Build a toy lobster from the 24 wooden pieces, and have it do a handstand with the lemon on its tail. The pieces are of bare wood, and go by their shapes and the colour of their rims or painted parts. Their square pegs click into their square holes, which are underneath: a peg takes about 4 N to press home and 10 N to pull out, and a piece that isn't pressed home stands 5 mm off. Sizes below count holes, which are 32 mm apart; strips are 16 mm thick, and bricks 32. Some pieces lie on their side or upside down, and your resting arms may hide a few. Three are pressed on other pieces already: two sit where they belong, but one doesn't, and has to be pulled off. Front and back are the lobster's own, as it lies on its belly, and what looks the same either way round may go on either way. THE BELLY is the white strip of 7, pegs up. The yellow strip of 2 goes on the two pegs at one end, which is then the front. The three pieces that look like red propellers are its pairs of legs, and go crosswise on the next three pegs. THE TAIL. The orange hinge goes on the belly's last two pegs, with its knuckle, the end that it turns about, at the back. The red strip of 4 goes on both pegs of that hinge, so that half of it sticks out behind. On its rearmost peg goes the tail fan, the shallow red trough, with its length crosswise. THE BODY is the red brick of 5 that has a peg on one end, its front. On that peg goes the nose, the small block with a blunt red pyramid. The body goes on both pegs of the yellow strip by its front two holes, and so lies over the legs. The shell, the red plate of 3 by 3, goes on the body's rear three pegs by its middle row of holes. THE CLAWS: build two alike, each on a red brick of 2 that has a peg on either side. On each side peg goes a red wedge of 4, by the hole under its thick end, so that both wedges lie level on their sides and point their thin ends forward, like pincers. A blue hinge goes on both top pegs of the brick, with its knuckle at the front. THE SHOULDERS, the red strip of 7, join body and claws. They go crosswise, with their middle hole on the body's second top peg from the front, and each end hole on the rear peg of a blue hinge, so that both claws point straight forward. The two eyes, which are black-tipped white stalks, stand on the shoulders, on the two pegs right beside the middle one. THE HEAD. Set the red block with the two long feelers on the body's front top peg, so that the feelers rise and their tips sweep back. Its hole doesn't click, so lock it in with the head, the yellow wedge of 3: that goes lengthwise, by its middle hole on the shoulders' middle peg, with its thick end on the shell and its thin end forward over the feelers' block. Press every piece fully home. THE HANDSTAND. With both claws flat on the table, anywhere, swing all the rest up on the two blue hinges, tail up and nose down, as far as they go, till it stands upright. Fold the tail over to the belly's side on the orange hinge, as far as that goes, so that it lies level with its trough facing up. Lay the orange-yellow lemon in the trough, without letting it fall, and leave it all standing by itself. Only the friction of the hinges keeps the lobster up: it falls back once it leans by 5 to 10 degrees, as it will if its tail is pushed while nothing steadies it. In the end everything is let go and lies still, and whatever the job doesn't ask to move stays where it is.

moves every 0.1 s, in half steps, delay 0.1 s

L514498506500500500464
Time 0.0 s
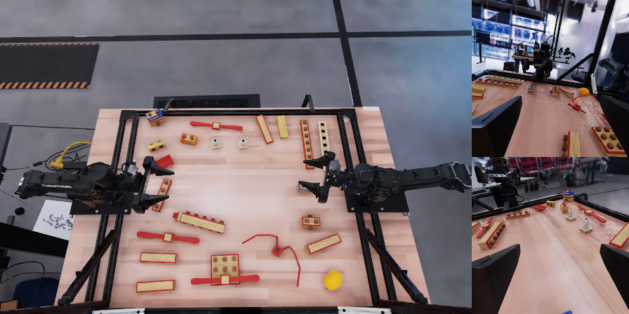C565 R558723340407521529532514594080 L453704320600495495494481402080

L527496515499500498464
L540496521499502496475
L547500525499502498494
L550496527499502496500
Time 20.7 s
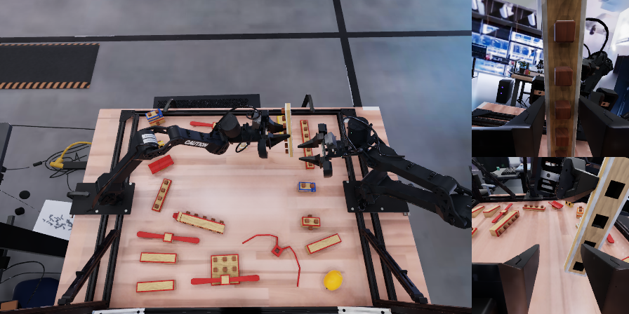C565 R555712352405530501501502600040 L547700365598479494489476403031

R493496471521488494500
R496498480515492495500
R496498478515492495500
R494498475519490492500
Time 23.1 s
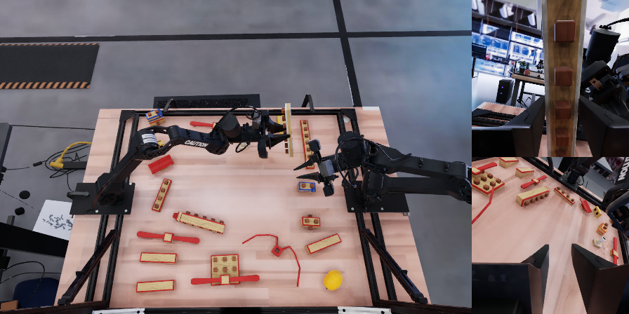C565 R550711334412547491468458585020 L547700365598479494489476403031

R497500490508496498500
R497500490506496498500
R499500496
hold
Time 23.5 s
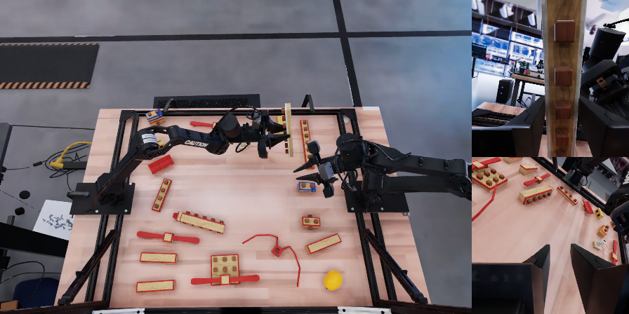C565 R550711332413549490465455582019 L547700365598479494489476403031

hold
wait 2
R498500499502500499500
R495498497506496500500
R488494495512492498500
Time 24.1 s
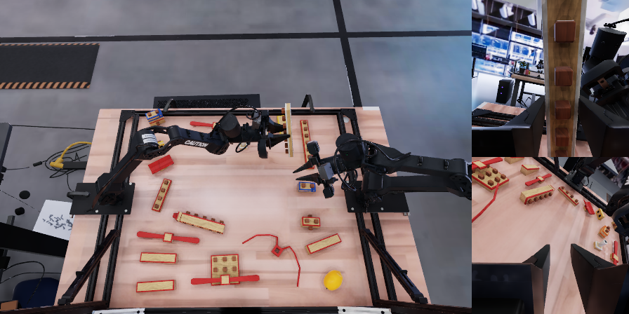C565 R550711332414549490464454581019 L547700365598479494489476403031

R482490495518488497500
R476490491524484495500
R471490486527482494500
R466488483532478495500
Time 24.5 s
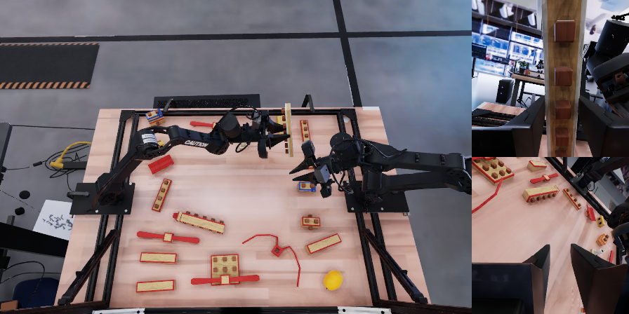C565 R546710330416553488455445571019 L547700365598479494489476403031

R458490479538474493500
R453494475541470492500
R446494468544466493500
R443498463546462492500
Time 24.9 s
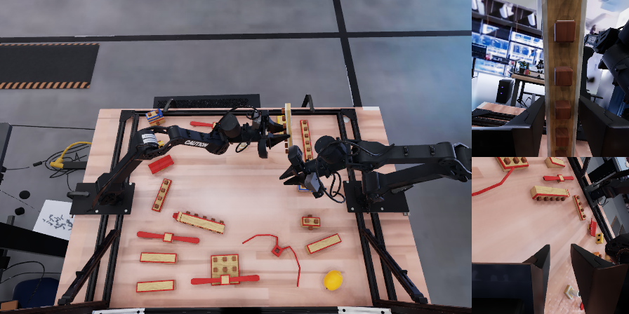C565 R537708326422561486440433544019 L547700365598479494489476403031

R441502457550458493500
R439508452552456493500
R437516444552454493500
R436520434553452494500
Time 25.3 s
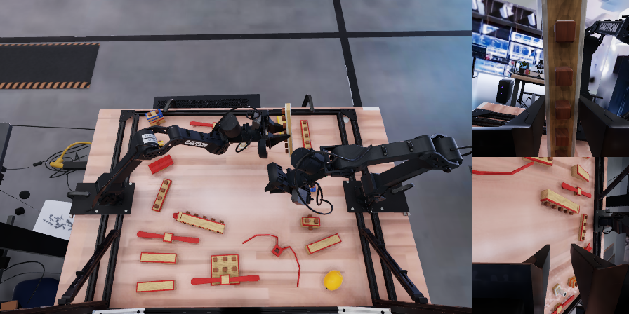C565 R525709317430570485429429500019 L547700365598479494489476403031

R439526429553450496500
R441534424553448494500
R445538421551448495500
R452544418549446498500
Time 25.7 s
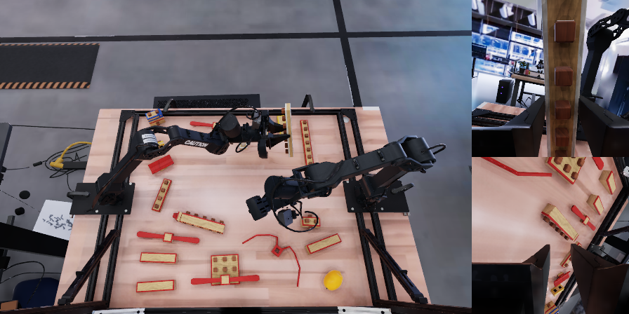C565 R513716302439578487436441451019 L547700365598479494489476403031

R460548416549446498500
R466550414547448496500
R471550417545452497500
R478552421541454498500
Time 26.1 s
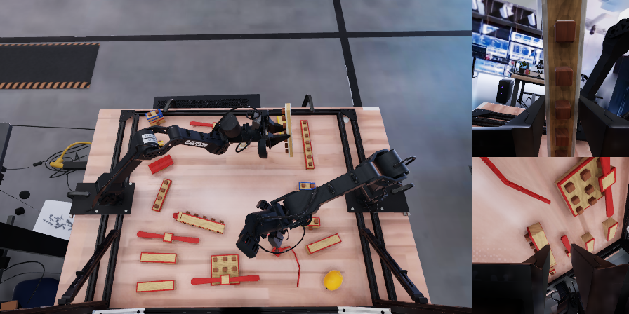C565 R506726286445583491460465415019 L547700365598479494489476403031

R484550426537456499500
R490548432533458498500
R494542439529464500500
R497538449525470499500
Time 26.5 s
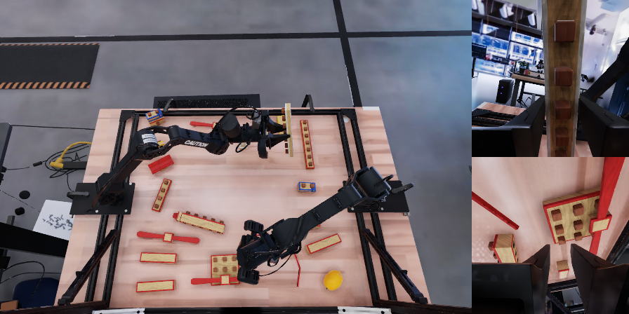C565 R503736271449586495489488401019 L547700365598479494489476403031

R500530458521476500500
R501522470515482500500
R501512483508490500500
R500504492
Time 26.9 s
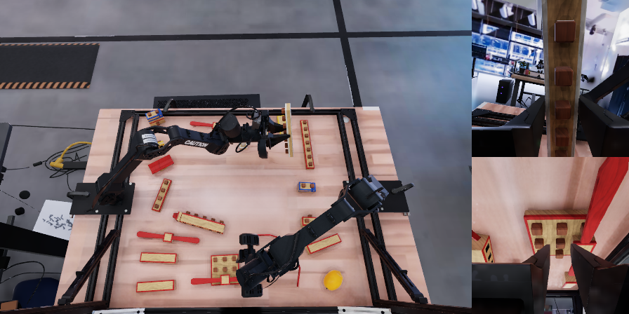C565 R503742264451587498505500400019 L547700365598479494489476403031

hold
hold
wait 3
L491508492501500510490
L485522486503500522490
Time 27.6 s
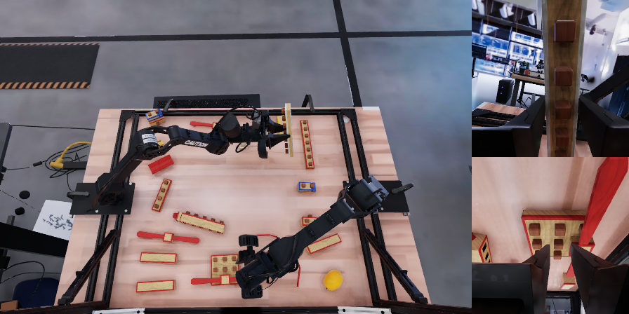C565 R503742264451587498505501400019 L547700365598480494490476403031

L477534480505502532490
L473540473505504538490
L470542471506504540490
L468544472506502540490
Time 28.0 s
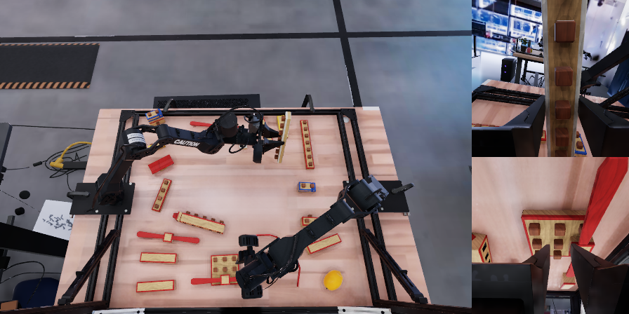C565 R503742264451587498505501400019 L542707361600503492493477403031

L469544474506502540490
L468544472506502540490
L467542474506502540490
L467542474506502540490
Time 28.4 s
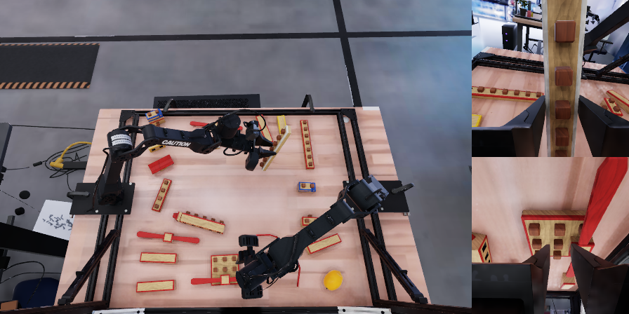C565 R503742264451587498505501400019 L536715355595530491497480402031

L469542474506502540490
L469542474506502540490
L469540474506502540490
L467538474506502540490
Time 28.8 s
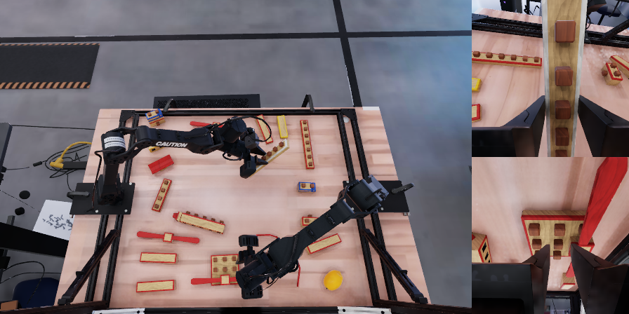C565 R503742264451587498506501400019 L529723350582556491500484401031

L467540473504504541490
L467538474506502540490
L467542474506502540490
L468540476506502540490
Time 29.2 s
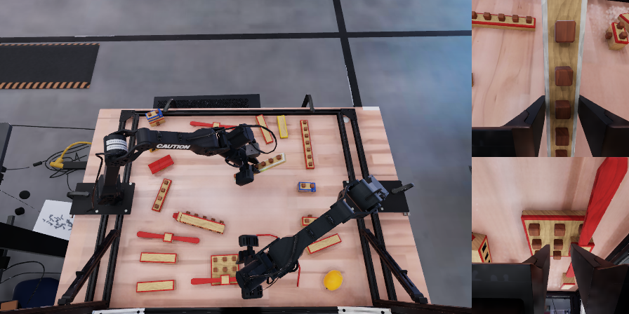C565 R503743264451587498506501400019 L522731344564577492502489401031

L467540474506504540490
L467538474506502540490
L468538476505502538490
L470534478504502534490
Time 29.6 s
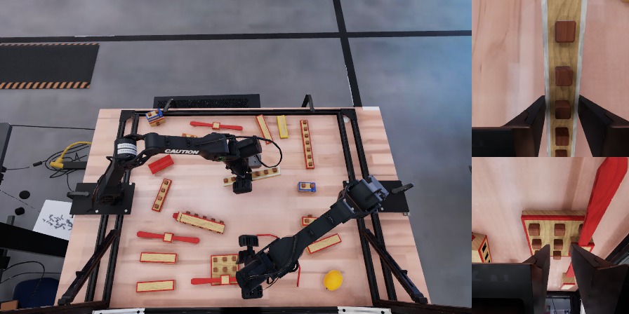C565 R503743264451587498506501400019 L516738339540592495502494400031

L478528482504502528490
L480524483503502524490
L482520489504500522490
L482520489504500520490
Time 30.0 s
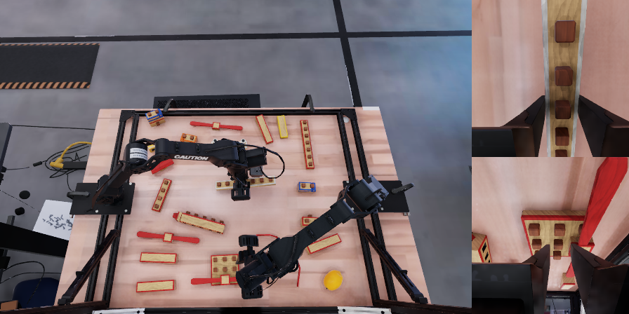C565 R503743264451587498506501400019 L511744335521598497501497400031

L484520488504502520490
L484520488502502520490
L486520490503500518490
L486522490503500516490
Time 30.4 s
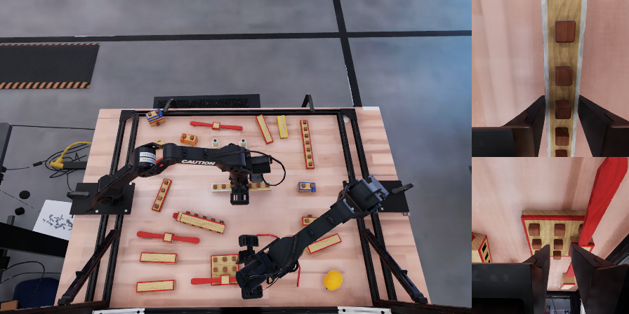C565 R503743264451587498506501400019 L507747333508600499500499400031

L489524493502500512490
L494524495500500508490
L497516497
L499514498
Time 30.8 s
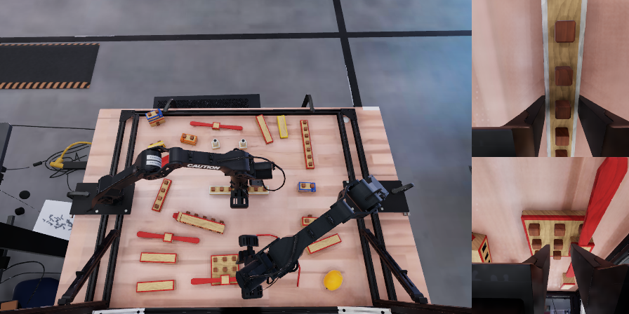C565 R503743264451587498506501400019 L506752331501600500500500400031

L500514500501500502490
L498514499
L500512500
L498510501
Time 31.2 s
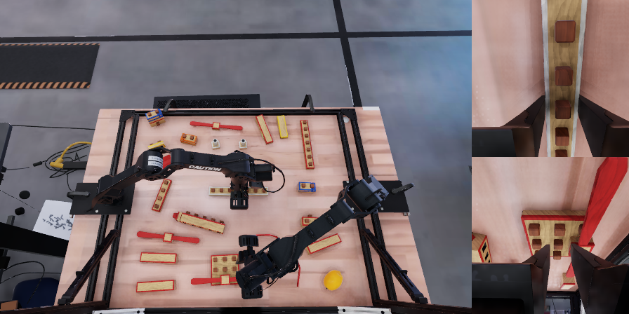C565 R503743264451587498506501400019 L505754331499600500500500400031

L500508500
L498510501
L498514501
L498512501
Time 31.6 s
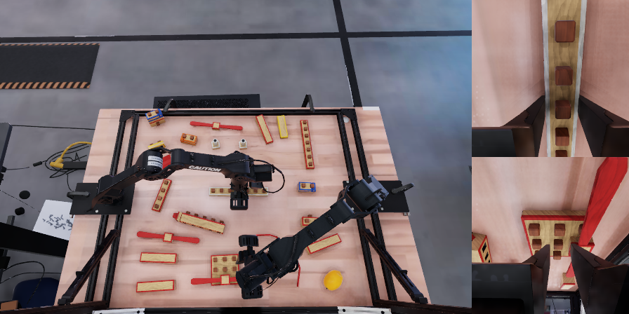C565 R503743264451587498506501400019 L505755331500600500500500400031

L498510501
L498510501
L498510501
L498510501
L498510501
L498508501
L498510501
L498510501
L498508501
L498510501
L498510501
L498496499499500498519
L497480497498502494519
L497486497499502496517
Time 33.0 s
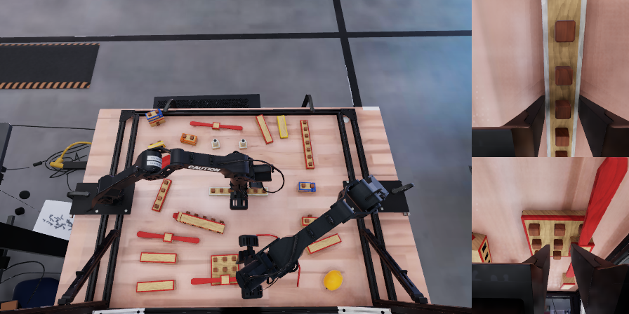C565 R503743263451587498506501400019 L505754331501600500500500400039

L502492499
L497476497
L492450494
L481448479501498496500
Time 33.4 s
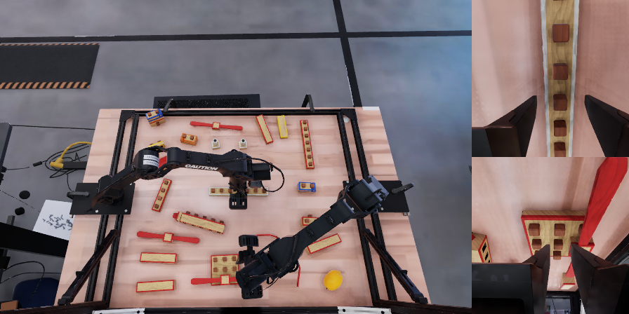C565 R503743263451587498506501400019 L505750331503600500499500400049

L471464465501498491500
L465484454501498491500
L465492454499498490500
L465498452499498490487
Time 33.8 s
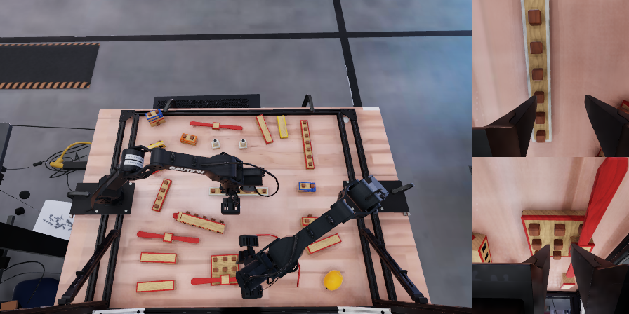C565 R503743263451587498506501400019 L499743323508600501500501400049

L465500454499498490487
L466500452501500491492
L467498454501500491500
L468498451499498490500
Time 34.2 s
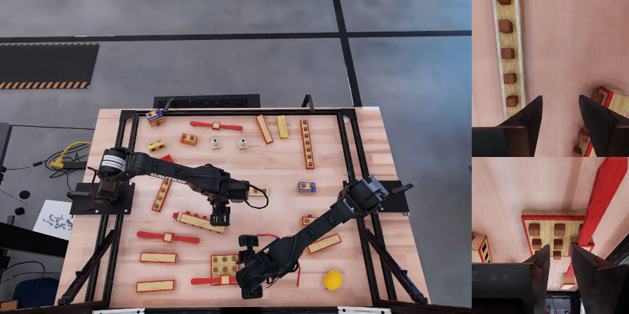C565 R503743263451587498506501400019 L492742314515599501500501400037

L470498451499498490500
L474496449501498489500
L476496449501498489500
L477496446501498489500
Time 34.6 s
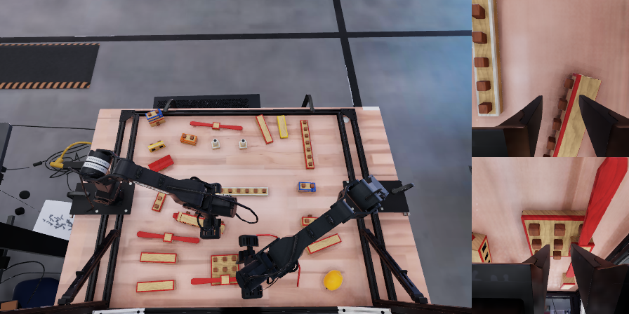C565 R503743263451587498506501400019 L487741304522597501501501400037

L481496445499498490500
L488496445501498489500
L491496444501498489500
L495494443501498489500
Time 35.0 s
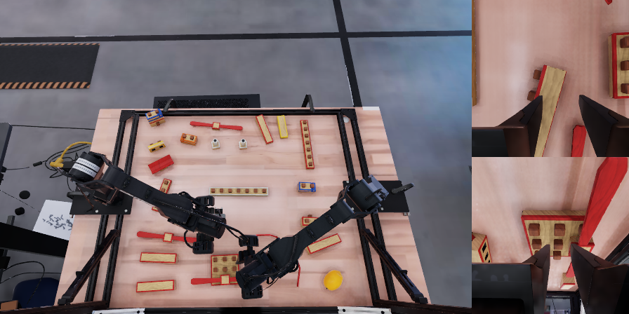C565 R503743263451587498506501400019 L483740292530595502502501400037

L497494442499500490500
L501494443499498490500
L503496443501498491500
L507494441501498491500
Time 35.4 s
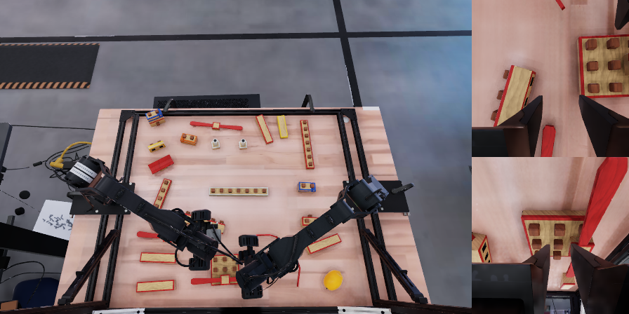C565 R503743263451587498506501400019 L483739281537593502503501400037

L508494443499498490500
L508494450500498492500
L506496458500498494500
L507496467500500494500
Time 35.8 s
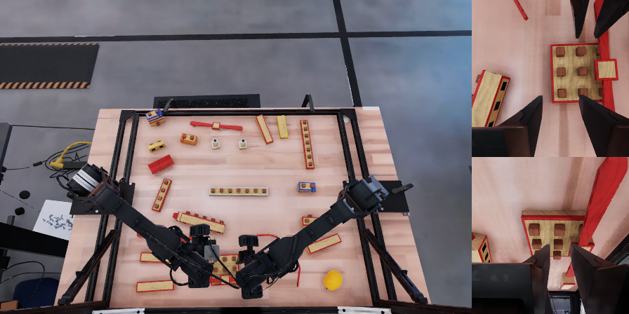C565 R503743263451587498506501400019 L484738270543590503504501400037

L506498471
L504498474501498496500
L504498474501498496500
L505500475501500496500
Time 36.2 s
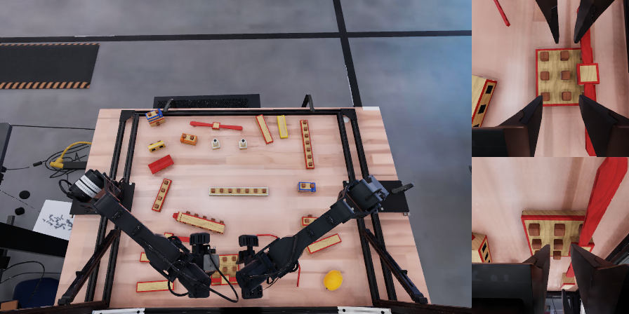C565 R503743263451587498506501400019 L485737264546589503504501400037

L505498475501500496500
L505500475501498496500
L506500473501498496500
L504502484
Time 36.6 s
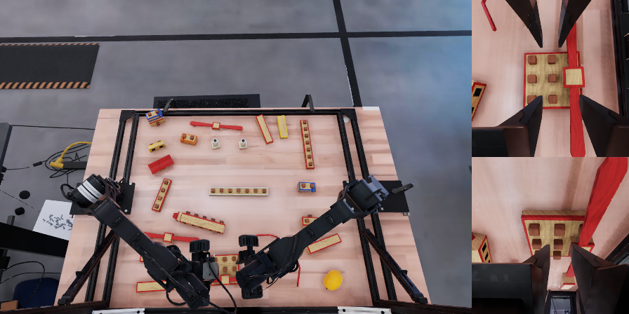C565 R503743263451587498506501400019 L486737259549587504505501400037

L505504488499500498500
L507508488
L504508486
L502504493
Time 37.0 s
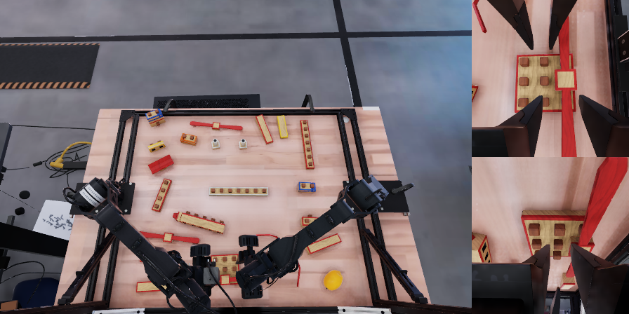C565 R503743263451587498506501400019 L487738256550587503505501400037

L503506497499500498500
L503510497
L503514497
L503512497
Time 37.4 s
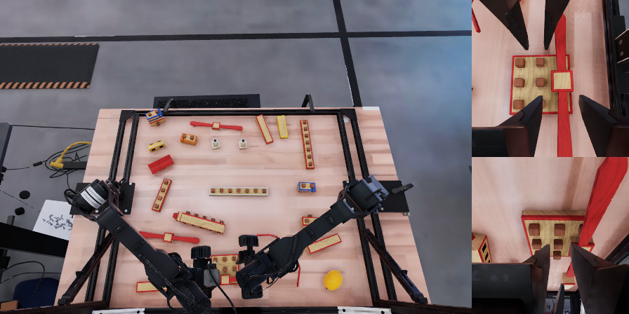C565 R503743263451587498506501400019 L487739255550586503505501400037

L503510497
L502508499
hold
hold
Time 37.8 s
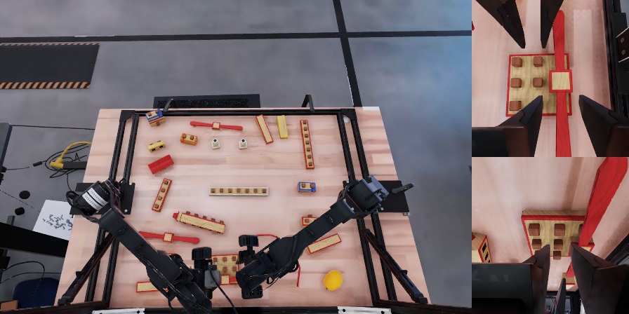C565 R503743263451587498506501400019 L488740255550586503505501400037

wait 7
R494508500 L506506500
R489516499 L510514497
R487516500 L514516498
R489514499 L514512498
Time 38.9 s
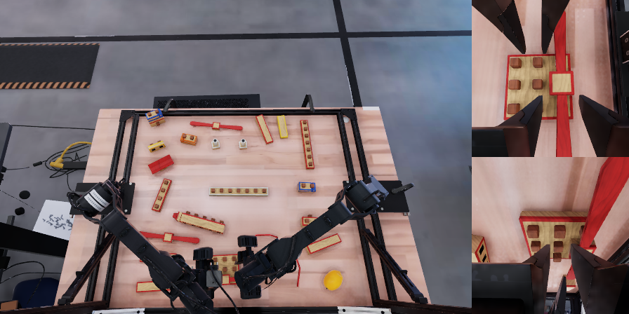C565 R502744263451587498505501400019 L489742255550586504505501400037

R490514501 L512510498
R490512501 L511508497
R491512499 L510508497
R493510498 L508508498500498500500
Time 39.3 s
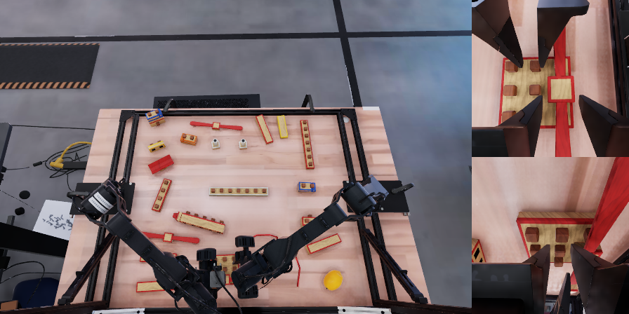C565 R500747264451587499505501400019 L491745254550586503505501400037

R494510500501500502500 L508508498
R494508500 L508506498
R496508499 L506504498
R498504501 L506506498
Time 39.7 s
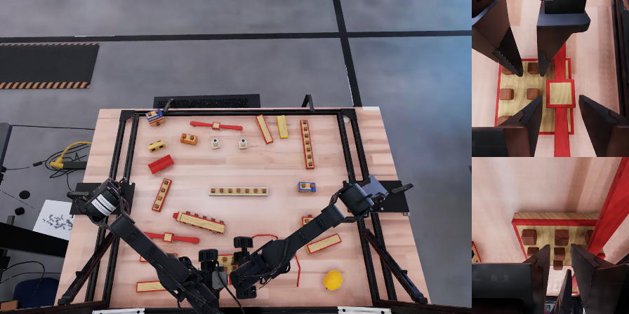C565 R499749263450587498505501400019 L492747254550587504506501400037

L506506500
L506506500
L506508500
L506506498
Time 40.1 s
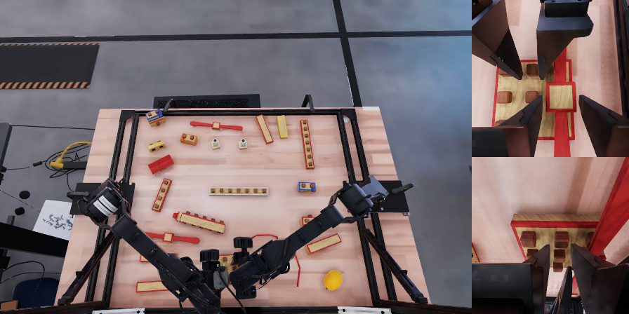C565 R499750263450587498506501400019 L493748254550587504506501400037

L506506498
L506504498
L506506500
L504504501
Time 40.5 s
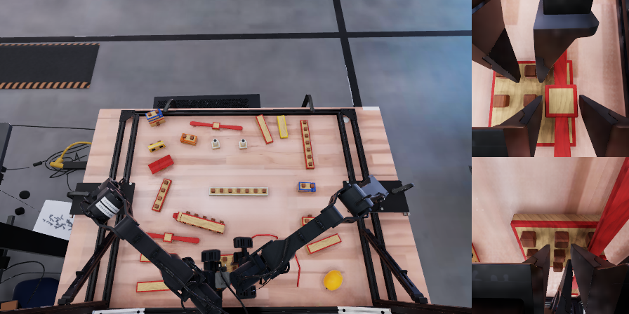C565 R499750263450587498506501400019 L494750254550587504506501400037

hold
hold
L501498498499500498463
L500500500499500498463
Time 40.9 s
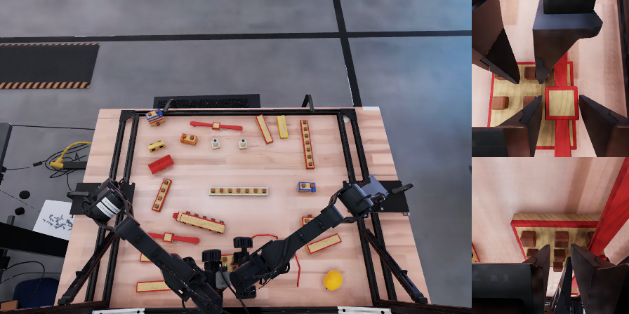C565 R499750263450587498506501400019 L495750254550587504506501400034

L500500500500500500470
L500500500500500500470
L500500500500500500470
hold
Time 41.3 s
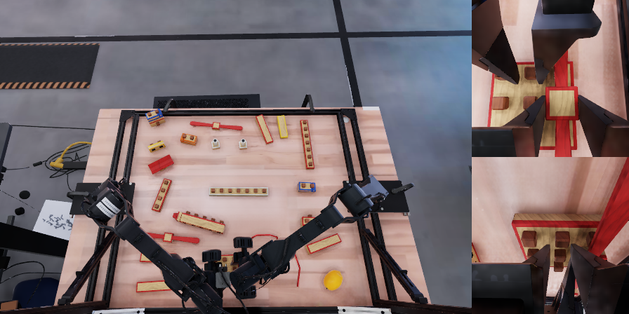C565 R499750263450587498506501400019 L495750254550586504506501400031

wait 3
R498502499
R496504495498498501500
R495504497
R496506499
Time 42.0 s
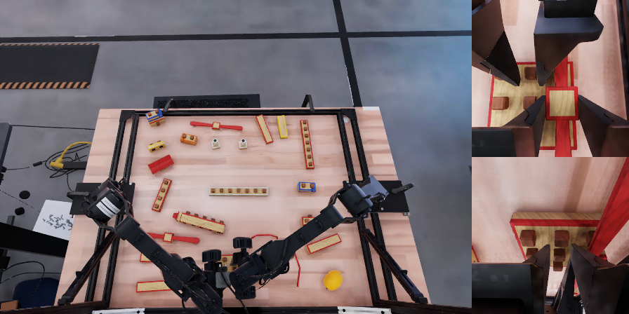C565 R498750263450586498506501400019 L495750254550586504506501400031

R498510501
R500512500
R501506502
R503508503501500498500
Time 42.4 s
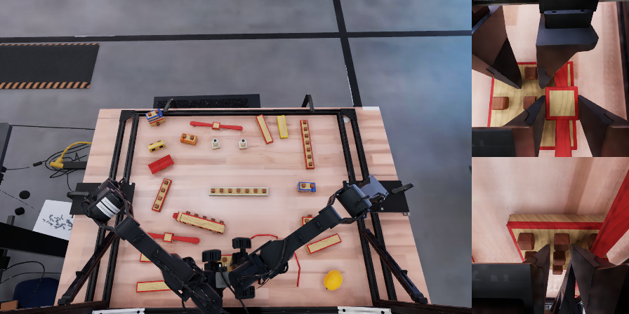C565 R498751263450586497506500400019 L495750254550586504506501400031

R502510501
R504510501
R503512503501500496500
R505516503
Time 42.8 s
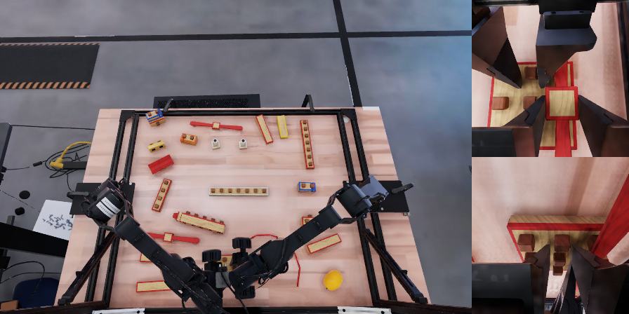C565 R498751263450586497506501400019 L495750254550586504506501400031

R505512503
R503512503
R503512503
R503510503
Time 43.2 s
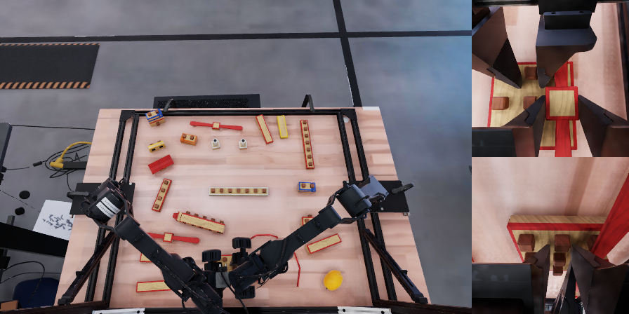C565 R498751263450586497506500400019 L495750254550586504506501400031

R503510503
R503510503
R503510503
R503510503
R503510503
R503512503
R506516505503500495500
R507520504505500494500
R507518504
R507520504
R510524505
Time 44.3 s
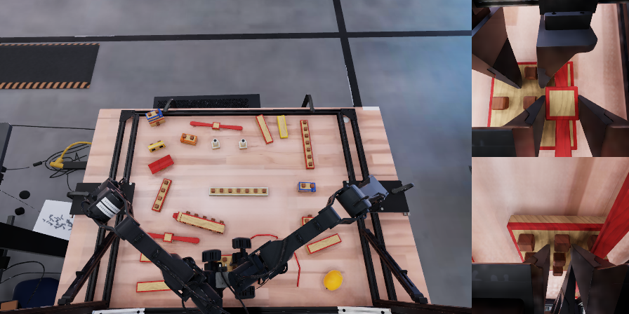C565 R498751263450587498506501400019 L495750254550586504506501400031

R510526505502500493500
R510526505504500493500 L502498499
R510528505504500493500 L502496499
R512530505504498493500 L502494499
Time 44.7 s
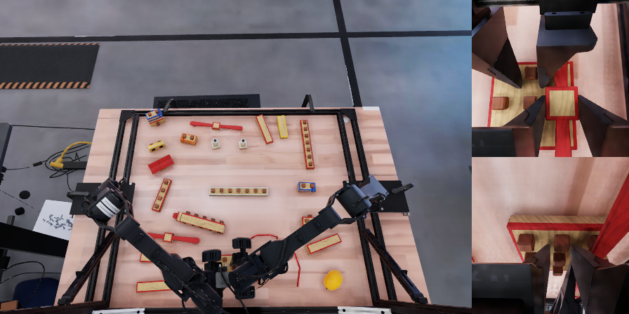C565 R498751263450586498506501400019 L495750254550586504506501400031

R512528505504498493500 L502492499
R512530507504500493500 L504490499499500498490
R510528505502500493500 L503488497
R510528505502500493500 L503486497499500496490
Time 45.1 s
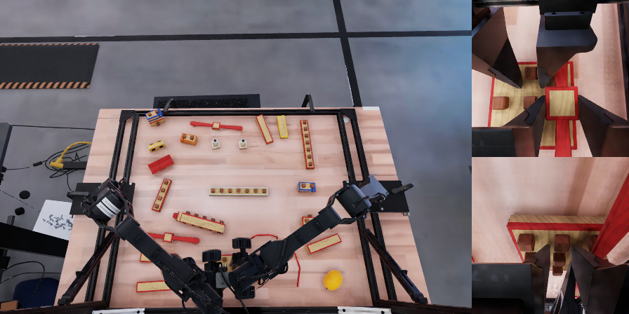C565 R498751263450586498506501400019 L495750254550587504506501400031

R511526507505500494500 L504486499
R511526507505500494500 L504490499
R510528505504500493500 L505486496
R510526505502500493500 L505488496497500497490
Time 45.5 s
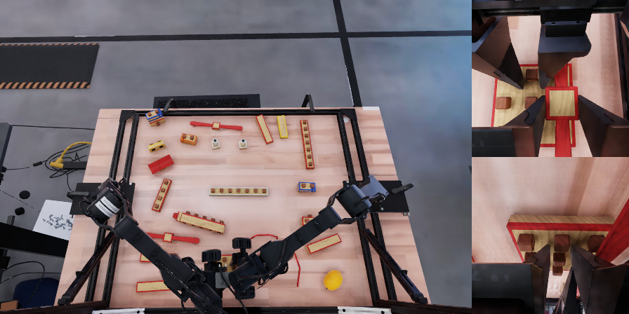C565 R498751263450586498506501400019 L495748254550586504506501400031

R511526507502500493500 L503490497
R511528507504500493500 L502496499
R508526506505500494500
R508524506
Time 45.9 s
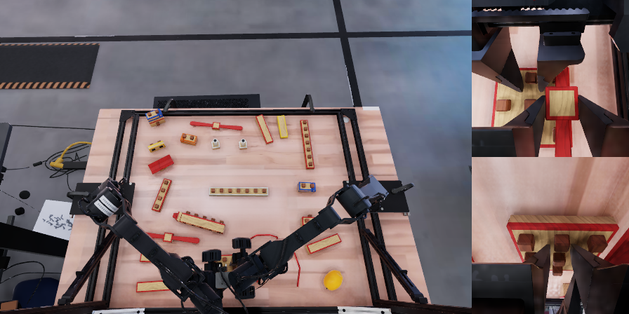C565 R498751263450587498506501400019 L495747253552585503506500400031

R512528505502500493500
R511528507502500493500
R511526507502500493500
R510528505504500493500
R510526505505500494500
